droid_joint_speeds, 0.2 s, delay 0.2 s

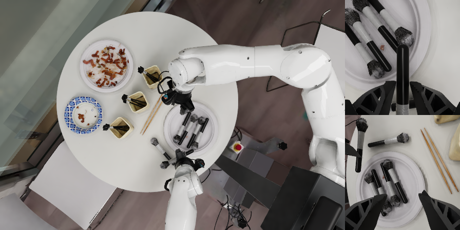R joints 21 -58 -40 -71 73 40 60, 481 -108 201, -12 40 -91, 88 -38 -28, 41. L joints -8 -48 35 -115 -18 25 -36, 352 56 83, 14 -27 -95, -76 58 -28, 17. Camera 457 -30 1112, 3 -5 -100, -87 -49 0

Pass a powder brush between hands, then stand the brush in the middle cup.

[0.03, -0.07, -0.10, 0.14, 0.12, -0.12, 0.19, 0.42, 0.00, -0.21, 0.05, -0.11, 0.44, 0.19, 0.33, 1.00]
